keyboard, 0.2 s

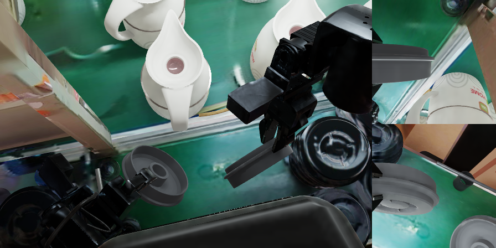R 165 710 146, -6 86 -50, -59 37 71, 20. L -85 778 71, 42 81 42, 55 -59 59, 42. Camera 938, 0 97 24, 100 0 0

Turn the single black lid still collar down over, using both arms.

R> x20 L> d40 f18 w7 i1 e1 x42
